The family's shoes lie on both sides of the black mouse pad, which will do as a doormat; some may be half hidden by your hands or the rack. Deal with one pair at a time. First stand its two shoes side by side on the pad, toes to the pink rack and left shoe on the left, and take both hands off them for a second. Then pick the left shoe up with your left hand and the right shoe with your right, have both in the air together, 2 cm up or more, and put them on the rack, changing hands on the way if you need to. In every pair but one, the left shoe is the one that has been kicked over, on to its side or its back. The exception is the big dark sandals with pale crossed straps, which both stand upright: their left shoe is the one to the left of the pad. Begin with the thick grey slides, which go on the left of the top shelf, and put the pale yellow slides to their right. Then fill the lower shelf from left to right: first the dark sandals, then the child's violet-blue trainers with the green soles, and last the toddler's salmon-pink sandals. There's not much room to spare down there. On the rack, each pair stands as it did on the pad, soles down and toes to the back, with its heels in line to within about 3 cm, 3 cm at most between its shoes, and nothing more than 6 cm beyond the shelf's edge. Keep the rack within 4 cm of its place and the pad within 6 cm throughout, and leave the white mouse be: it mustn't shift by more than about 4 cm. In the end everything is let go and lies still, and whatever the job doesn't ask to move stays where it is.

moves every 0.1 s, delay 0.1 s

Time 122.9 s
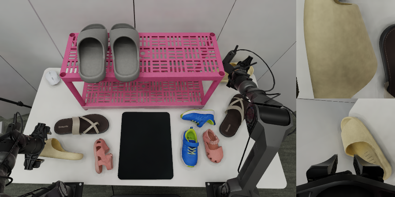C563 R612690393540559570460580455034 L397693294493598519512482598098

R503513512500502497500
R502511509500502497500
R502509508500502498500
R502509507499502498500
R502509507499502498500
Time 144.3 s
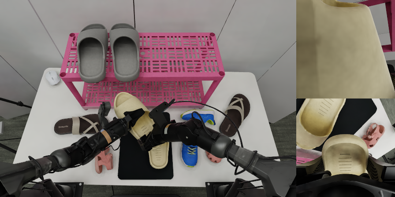C563 R499677302448584518430471434080 L491665318572525565533406500076

R502503497499499499460
R502503497499499499460
R502503498
R502503498
R502502498 L500499500501500500525
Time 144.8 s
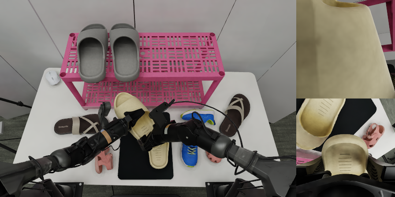C563 R499677302448583518431471434080 L491665318572525565533406500076

R502502498 L500499500501500500525
R501502498 L500499500501500500520
R498498501
R498497502
R498497502
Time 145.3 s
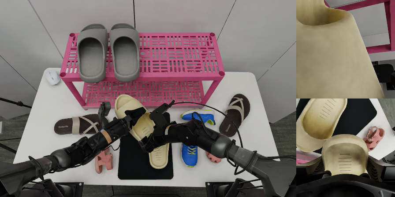C563 R500678301449585516431471433080 L491665318572525565533406499099

R498497502
R498497502
R498497501
R498497501 L492499493
R498497501 L484497486
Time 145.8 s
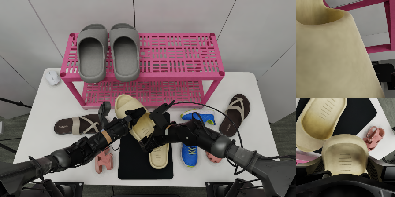C563 R500678300449584516431471434080 L491664318572524565533406498099

R499498502 L475494478
L469493473498499501500
L475496478
L475491482500497500465
L472484484503495498465
